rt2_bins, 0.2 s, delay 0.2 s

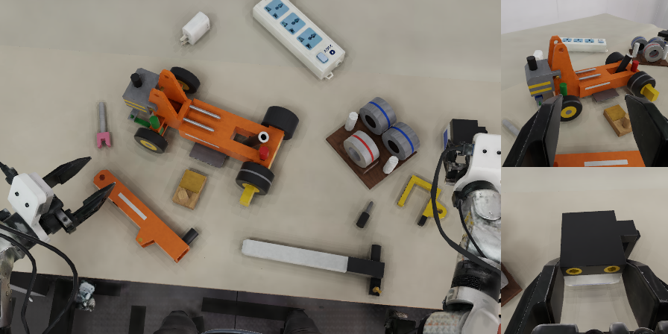R 440 -293 39, 86 4 -51, 5 -100 1, 40. L 274 240 157, 79 -59 -18, -60 -80 1, 48. Camera 60 -6 935, 32 5 -95, 15 -99 0

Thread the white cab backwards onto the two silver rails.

0 130 138 138 85 132 135 179 124 92 129 112 121 145 105
